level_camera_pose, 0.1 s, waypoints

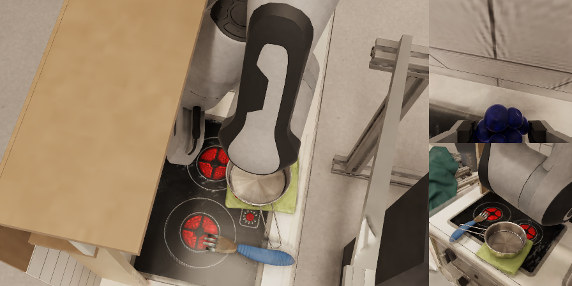R -67 776 371, -35 93 1, 0 -1 100, 47. Camera 808, 0 92 38, 100 0 0
R483694343465593501500499600047

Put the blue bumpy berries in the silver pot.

R488683342466594500500500600042
